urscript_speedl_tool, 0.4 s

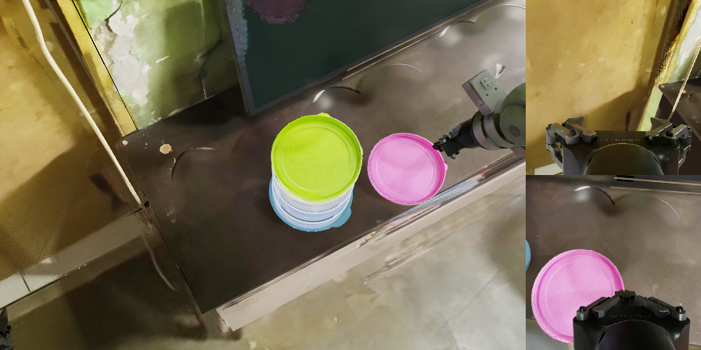R 329 1035 487, -21 94 27, 81 1 59, 2. L -419 865 141, -16 58 80, 98 0 19, 102. Camera 1093, 0 92 38, 100 0 0

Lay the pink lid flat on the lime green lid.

speedl(in_tool([0.029, -0.012, -0.074, 0.00, -0.01, 0.00]), a=5) # right
rq_move(255) # right
speedl(in_tool([0.000, 0.000, 0.000, 0.00, 0.00, 0.00]), a=5) # left
rq_move(0) # left
